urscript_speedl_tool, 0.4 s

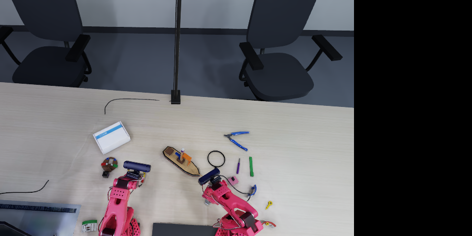R 147 859 208, 1 100 0, 82 0 -58, 3. L -139 788 268, 6 88 46, 78 -33 53, 11. Camera 878, 2 82 57, 100 -3 0

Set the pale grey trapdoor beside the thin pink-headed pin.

speedl(in_tool([0.000, 0.001, 0.000, 0.00, 0.00, 0.02]), a=5) # right
rq_move(215) # right
speedl(in_tool([0.018, -0.022, 0.000, 0.06, 0.03, 0.05]), a=5) # left
rq_move(218) # left
